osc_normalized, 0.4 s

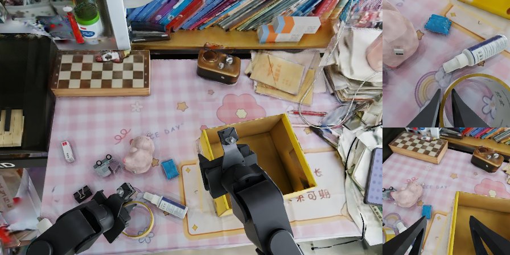R 521 -101 200, 74 25 -62, 33 -94 1, 59. L 453 92 42, 40 -54 -74, -80 -60 1, 14. Camera 319 10 772, 42 -10 -90, -7 -99 8

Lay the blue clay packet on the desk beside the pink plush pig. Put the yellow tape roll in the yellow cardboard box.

[0.000, 0.000, 0.000, 0.000, 0.000, 0.000, -0.21, 0.001, 0.002, -0.005, 0.000, 0.000, 0.000, 1.00]
